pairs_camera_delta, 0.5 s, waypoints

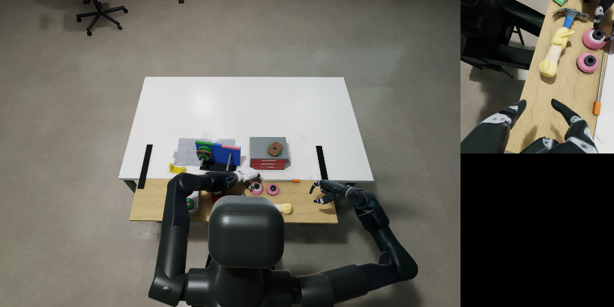R 354 185 1156, -47 59 65, -25 -80 54, 32, tips 8 91 174, 9 142 189, -5 90 119, -23 94 124, -42 95 121. L 126 157 1343, 27 68 68, 66 -65 38, 38, tips -14 107 165, -14 169 173, 1 110 113, 22 112 112, 38 116 113. Camera 1257, -1 -53 -85

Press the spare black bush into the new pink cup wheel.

R: position x=+0 y=+0 z=+0 rotation rx=+0.0 ry=+0.1 rz=+0.0 grip=+5 thumb thumb_x=+0 thumb_y=+0 thumb_z=+0 index index_x=+0 index_y=-1 index_z=+0 little little_x=+0 little_y=+0 little_z=+0 | L: position x=+7 y=+3 z=-5 rotation rx=-0.3 ry=-0.2 rz=+0.5 grip=+6 thumb thumb_x=+0 thumb_y=+1 thumb_z=+0 little little_x=+0 little_y=+0 little_z=+0
